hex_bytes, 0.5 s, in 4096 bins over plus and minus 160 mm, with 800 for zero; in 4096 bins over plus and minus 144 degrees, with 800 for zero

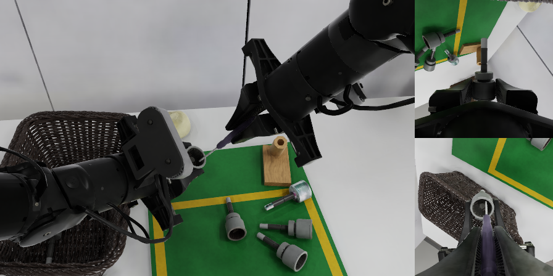R 40 345 358, -53 82 21, 38 46 -81, 10. L -27 422 377, 62 46 63, -43 -47 77, 32. Camera 583, 0 71 71, 100 0 0

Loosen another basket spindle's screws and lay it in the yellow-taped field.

7FE80D83E800800800FFF800800800800800800FFF
